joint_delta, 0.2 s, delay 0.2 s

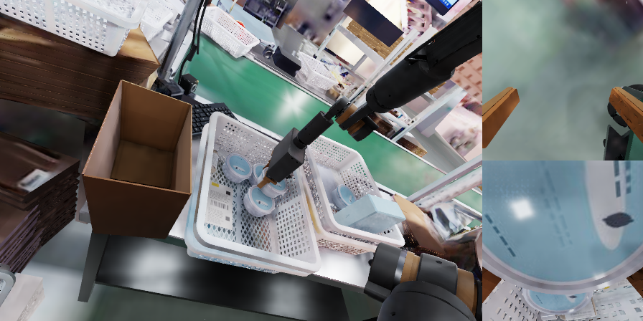R joints 90 81 47 112 42 38 75, 480 -561 104, 6 3 -100, -52 86 -1, 72. L joints -83 -90 106 -103 18 47 -21, 269 410 -401, 21 -1 -98, 0 -100 1, 72. Base. Head -49 54. Camera 330 -29 509, 33 -73 -60, -58 -66 48

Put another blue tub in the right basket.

R501501499499499501501487 B500500500 E501500
